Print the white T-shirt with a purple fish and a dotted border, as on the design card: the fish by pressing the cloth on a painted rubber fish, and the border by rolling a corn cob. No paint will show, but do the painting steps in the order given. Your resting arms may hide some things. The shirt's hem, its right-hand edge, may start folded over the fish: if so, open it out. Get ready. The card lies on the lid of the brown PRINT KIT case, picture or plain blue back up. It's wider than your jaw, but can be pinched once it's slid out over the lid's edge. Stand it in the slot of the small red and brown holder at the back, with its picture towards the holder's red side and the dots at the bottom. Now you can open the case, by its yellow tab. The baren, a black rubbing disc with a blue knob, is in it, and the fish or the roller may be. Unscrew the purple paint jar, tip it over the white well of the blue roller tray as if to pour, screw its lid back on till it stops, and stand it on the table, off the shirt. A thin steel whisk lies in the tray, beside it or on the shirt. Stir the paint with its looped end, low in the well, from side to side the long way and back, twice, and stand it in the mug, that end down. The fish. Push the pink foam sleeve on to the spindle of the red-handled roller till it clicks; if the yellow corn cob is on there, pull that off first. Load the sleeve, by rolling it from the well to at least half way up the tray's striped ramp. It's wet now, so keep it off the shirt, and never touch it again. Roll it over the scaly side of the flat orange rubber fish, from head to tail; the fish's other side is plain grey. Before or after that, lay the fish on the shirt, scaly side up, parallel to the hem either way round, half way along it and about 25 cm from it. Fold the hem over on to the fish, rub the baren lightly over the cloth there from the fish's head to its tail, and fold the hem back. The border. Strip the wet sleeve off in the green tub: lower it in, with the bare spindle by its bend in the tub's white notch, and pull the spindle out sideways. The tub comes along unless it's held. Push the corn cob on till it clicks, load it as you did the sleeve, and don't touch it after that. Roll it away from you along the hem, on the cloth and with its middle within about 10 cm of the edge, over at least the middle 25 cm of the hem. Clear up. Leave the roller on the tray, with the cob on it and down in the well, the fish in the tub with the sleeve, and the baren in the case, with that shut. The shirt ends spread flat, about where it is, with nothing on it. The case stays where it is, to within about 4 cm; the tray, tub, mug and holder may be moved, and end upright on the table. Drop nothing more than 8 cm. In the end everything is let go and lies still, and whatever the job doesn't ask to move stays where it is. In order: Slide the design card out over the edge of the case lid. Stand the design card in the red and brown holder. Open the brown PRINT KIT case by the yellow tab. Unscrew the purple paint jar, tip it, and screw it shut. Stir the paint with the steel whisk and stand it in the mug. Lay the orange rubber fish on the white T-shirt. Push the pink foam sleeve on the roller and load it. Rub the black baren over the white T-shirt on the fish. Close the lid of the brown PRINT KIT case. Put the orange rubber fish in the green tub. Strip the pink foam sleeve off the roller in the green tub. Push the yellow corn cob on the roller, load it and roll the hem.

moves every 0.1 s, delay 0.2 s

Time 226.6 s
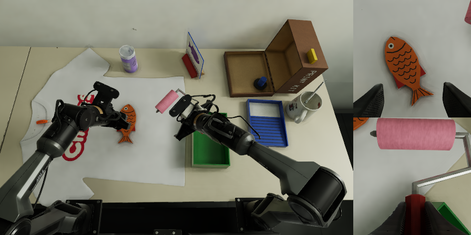C567 R514683330470583547568483571020 L453674326519589542591500459063

L472501487498494500500
L468502485498493500500
L461502482498491500500
L473503486498494500500
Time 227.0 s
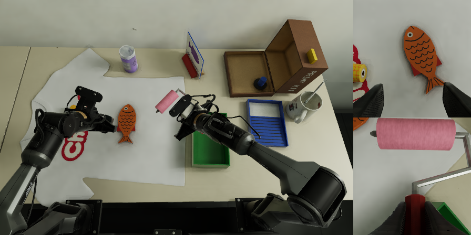C567 R514683330470583547568483571020 L444673323516588545594500466063

L473502485498494500500
L469502484498493500500
L469502484498493499500
L482503488498496499500
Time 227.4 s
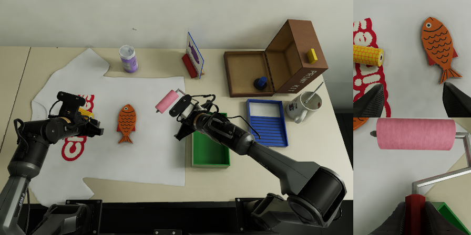C567 R514683330470583547568483571020 L433673319511588546597500475063

L494503493
L500504495
L501504496
L501504496
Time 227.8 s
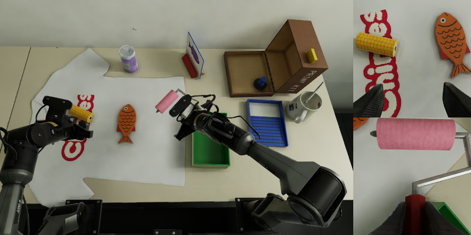C567 R514683330470583547568483571020 L428673318510588547598500479063

L501503496
R513500501498504500490 L501503497
R526501501496507500490 L500502498
R538501500494511500490
R543502499493513500490
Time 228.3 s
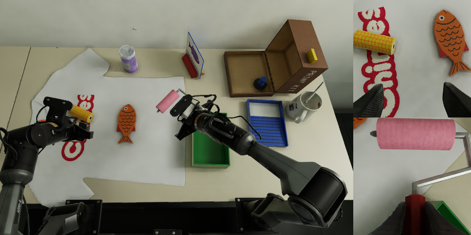C567 R517683331472583548570484569020 L428673317511588546598499479063

R542502498492513500490
R543502499492513500490
R543502499492513501490
R542503498492513501490
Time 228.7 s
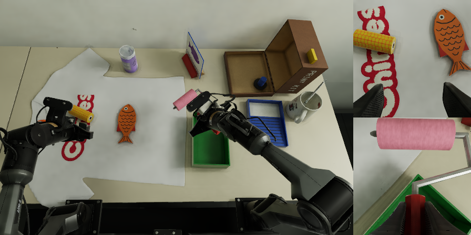C567 R532683331480587545580488559020 L428673317511588546598499479063

R542503498492513501490
R542502498492513500490
R542502498492512500490
R541502498492512501490
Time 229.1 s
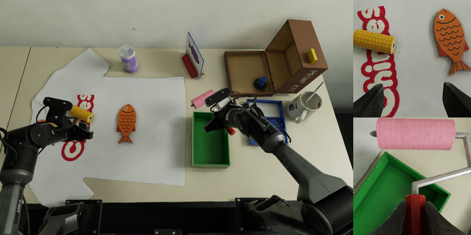C567 R549683332488591540589492545020 L428673317511588546598499479063

R541501499493512501490
R540499500493513501490
R540498501494513501490
R540497502494513501490
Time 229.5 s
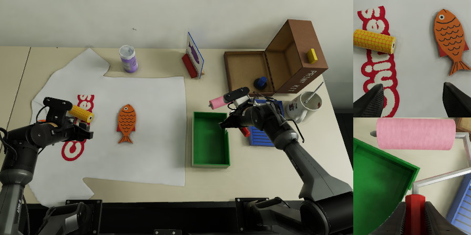C567 R562685331494594534594494533020 L428673317511588546598499479063

R540499502493512501490
R540501502493512501490
R541502502492512501490
R540503502492512502490
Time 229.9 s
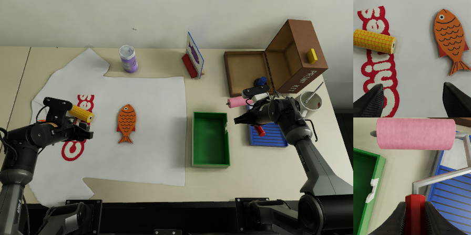C567 R577684331499596529598495518020 L428673317511588546598499479063

R540503502492513502490
R536504502493512502490
R531504503494511501490
R523504503495508501490
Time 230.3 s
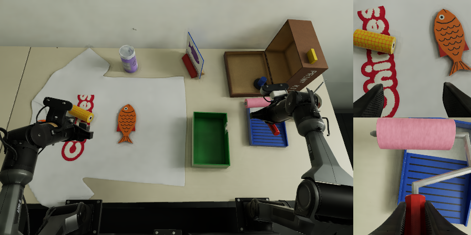C567 R591684331503598521600496503020 L428673317511588546598499479063

R515508503496505501490
R510512504497503501490
R507514504
R505513505
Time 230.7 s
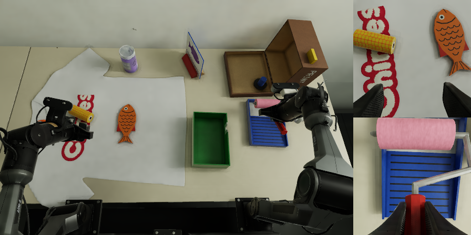C567 R597686332504599516600497497020 L428673317511588546598499479063

R505512505
R504512504
R504513503
R504513503499501501490
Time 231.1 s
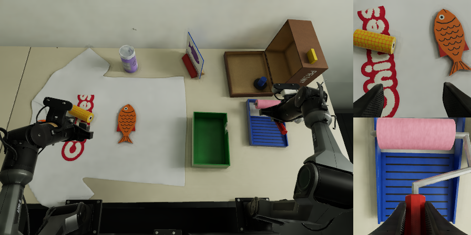C567 R598689333504599516600497495020 L428673317511588546598499479063

R502511503
R501508502
R500506501
R500506501
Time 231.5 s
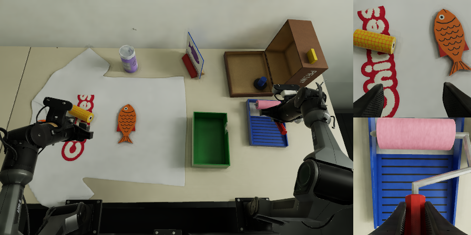C567 R599691333504599516600497494020 L428673317511588546598499479063

R500506501
R500505501
R500504501
R499503500
hold
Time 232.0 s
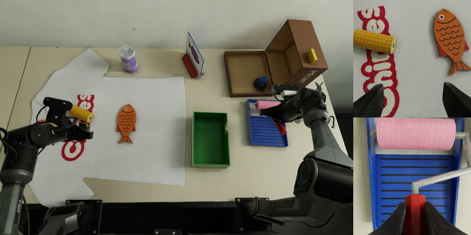C567 R600692333504599515600497494020 L428673317511588546598499479063

hold
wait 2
R499509501
R499518501501500501490
R499521501
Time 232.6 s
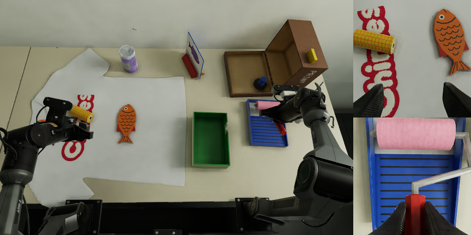C567 R600693334504599515600497494020 L428673317511588546598499479063

R500520501501499501490
R500515501
R500512501
R500507501
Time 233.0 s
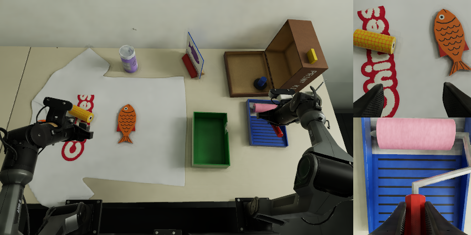C567 R599700333503599516600498495020 L428673317511588546598499479063

R500505499
R500504498
R500504497
R499504488
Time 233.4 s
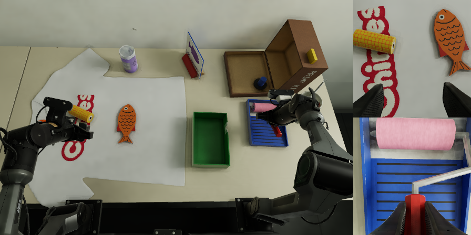C567 R600700335503598518600498495020 L428673317511588546598499479063

R498504479
R498504469
R497503463
R497502460
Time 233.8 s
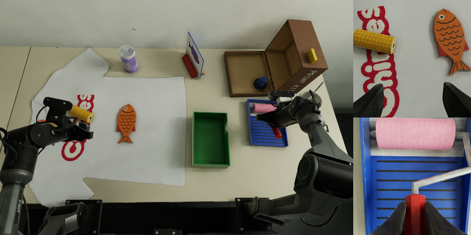C567 R599701331503598519600498494020 L428673317511588546598499479063

R497501460
R497499460
R497499458497500501490
R496499458497500501490
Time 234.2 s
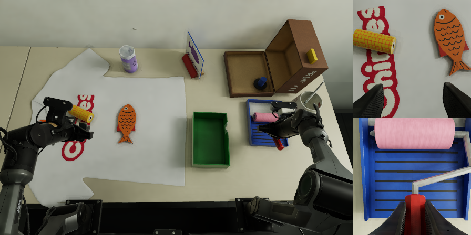C567 R599700320503598519600498494020 L428673317511588546598499479063

R496498458
R496498461497499501490
R496498463497499501490
R496499474497499501490
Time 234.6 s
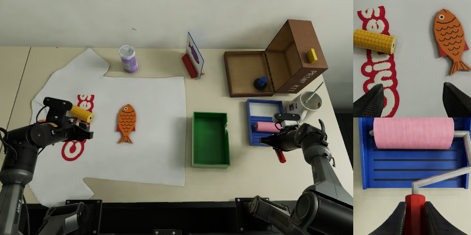C567 R599699309503598519600498494020 L428673317511588546598499479063

R496501483497499501490
R496488490497499501490
R495476493497499501490
R484463498499498500490
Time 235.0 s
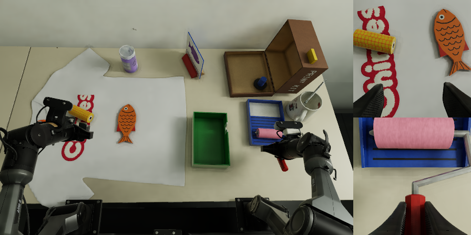C567 R598697303502598518600499494020 L428673317511588546598499479063

R475455506503498499490
R466462509504498499490
R462472508504499499490
R461480508504499499490
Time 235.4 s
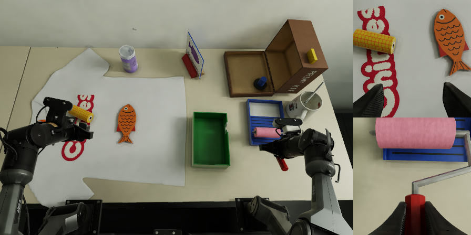C567 R591687304500598518600500497020 L428673317511588546598499479063

R474485505504500499490
R474486506504500499490
R470486508505499499490
R463484510505499499490
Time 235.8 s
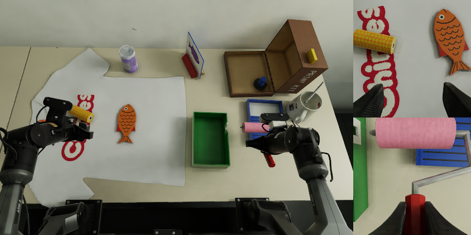C567 R579684305500598520600501498020 L428673317511588546598499479063

R474486508505500499490
R473488508505500499490
R469490509505500499490
R462489511505499499490
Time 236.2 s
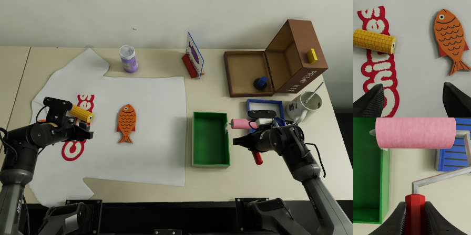C567 R569681307499597524600501500020 L428673317511588546598499479063

R473491510505500499490
R472492511505500499490
R467492512506499500490
R459491514507498500490
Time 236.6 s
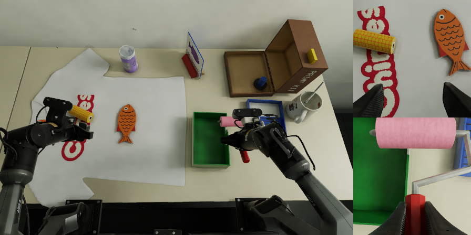C567 R558680308500597526600500502020 L428673317511588546598499479063

R470492513507499500490
R470492513506499500490
R466493513506499500490
R458492514507498501490
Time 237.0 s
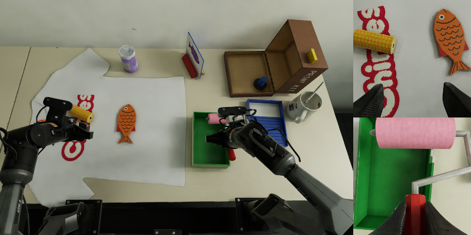C567 R546680311500595530600499504020 L428673317511588546598499479063

R469492511506499501490
R469492511506499501490
R465493512507499501490
R457493514507498501490
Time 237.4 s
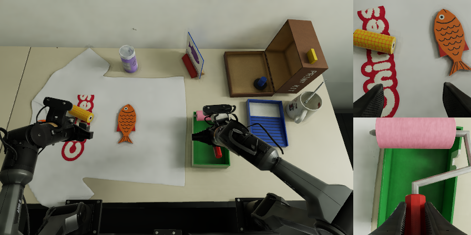C567 R536679313499594533600500505020 L428673317511588546598499479063

R468493511506498501490
R467492511506498501490
R464492511507498501490
R457492513507498501490
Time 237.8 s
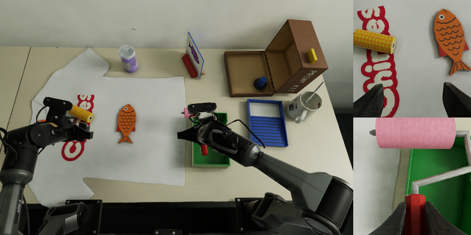C567 R525680315498593536600500507020 L428673317511588546598499479063

R468492510506499501490
R468492510506499501490
R465493511507498501490
R458493512507498500490
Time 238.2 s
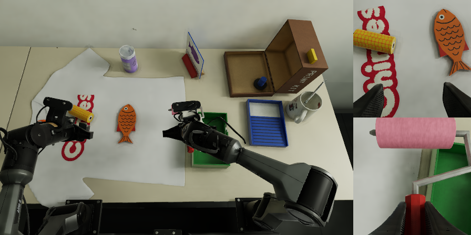C567 R514680318497592540600500509020 L428673317511588546598499479063

R469493509506498500490
R469494509506498500490
R467496510506498500490
R460497512507498500490
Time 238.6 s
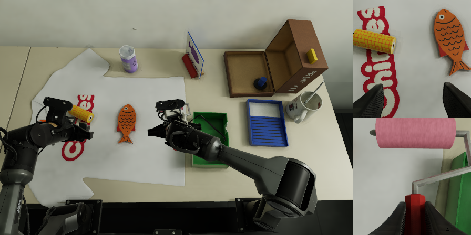C567 R502680320495590544599500512020 L428673317511588546598499479063

R470495508506499500490
R470496508506499501490
R467498509506499501490
R460500511506498501490
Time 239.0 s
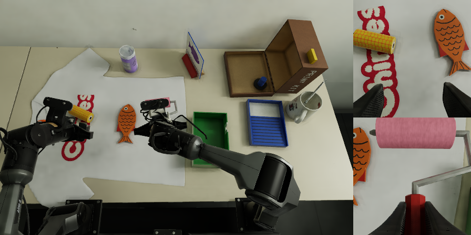C567 R489682323494588547599500514020 L428673317511588546598499479063

R471498508505499500490
R472500507505499500490
R469502508506499500490
R462505510507498501490
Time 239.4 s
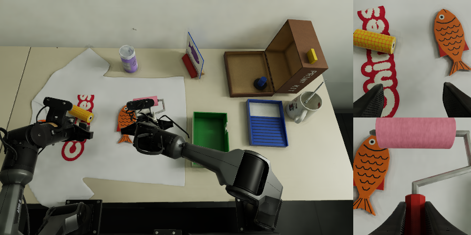C567 R480685325492587549599500516020 L428673317511588546598499479063

R472502507506499501490
R472503507506499501490
R470503508506499501490
R467504509507498501490
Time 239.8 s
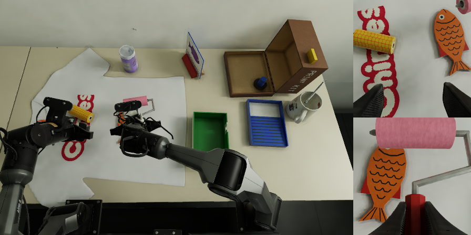C567 R470690327492585552599499517020 L428673317511588546598499479063

R473503507506498500490
R482504505505499500490
R489503503504500500490
R493503503504500501490
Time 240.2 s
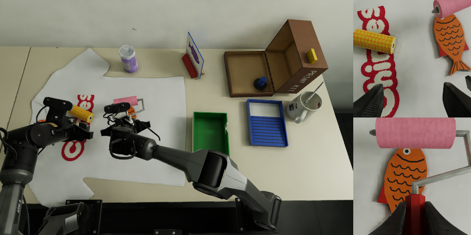C567 R461696328490583555598499519020 L428673317511588546598499479063

R495501503504500501490
R494499503504500502490
R494499502504499501490
R495500501503499501490
